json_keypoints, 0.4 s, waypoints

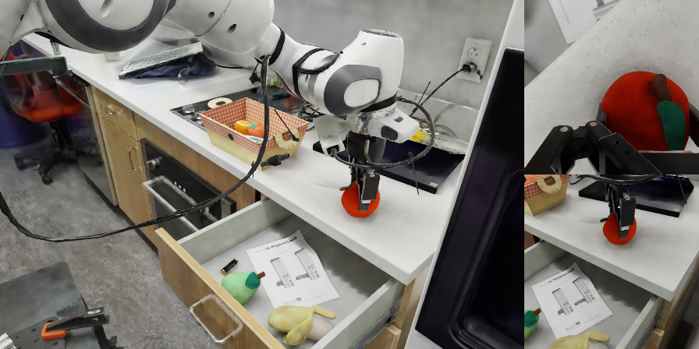R 752 -25 232, 3 0 -100, 58 81 2, 71. Camera 179 -447 695, 51 69 -51, 81 -59 0
{"arm": {"points": [748.4, -24.4, 351.7, 726.1, -61.8, 231.0, 778.9, 12.4, 232.6]}}

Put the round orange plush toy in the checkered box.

{"arm": {"points": [747.8, -10.3, 393.1, 737.0, -31.9, 272.9, 766.2, 9.1, 273.5]}}
